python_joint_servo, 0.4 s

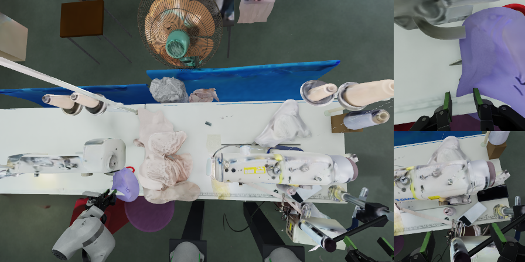R joints -4 -63 -9 -161 -4 127 -6, 347 -313 395, 49 0 -87, -1 -100 0, 88. L joints 71 27 -16 -131 -56 163 113, 329 697 14, 42 0 -91, 0 -100 0, 38. Camera 625 113 912, 6 9 -99, 0 -100 -9
right.servo_j([-0.061, -1.108, -0.149, -2.813, -0.074, 2.216, -0.100])
right.gripper.move(0.088)
left.servo_j([1.244, 0.471, -0.277, -2.282, -0.985, 2.847, 1.973])
left.gripper.move(0.038)

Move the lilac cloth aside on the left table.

left.servo_j([1.245, 0.463, -0.277, -2.289, -0.984, 2.844, 1.973])
left.gripper.move(0.000)
